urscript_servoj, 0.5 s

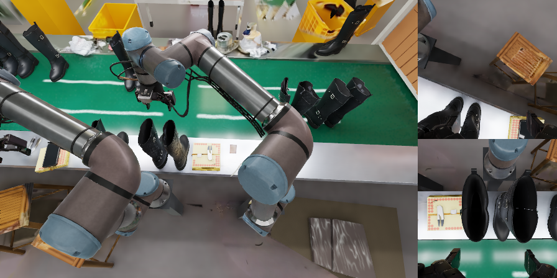R joints 140 -76 64 -80 -89 53, 279 243 412, 1 4 -100, 4 100 4, 86. L joints 157 -103 88 -75 -90 46, 25 710 427, 0 -1 -100, -37 93 -1, 87. Camera -190 13 1007, 48 2 -88, 4 -100 1
servoj([2.4442, -1.3177, 1.1115, -1.3958, -1.5479, 0.9213]) # right
rq_move(4) # right
servoj([2.7412, -1.7966, 1.5428, -1.3084, -1.5637, 0.8006]) # left
rq_move(2) # left

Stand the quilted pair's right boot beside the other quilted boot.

servoj([2.4348, -1.3191, 1.0991, -1.3827, -1.5478, 0.9120]) # right
rq_move(1) # right
rq_move(1) # left
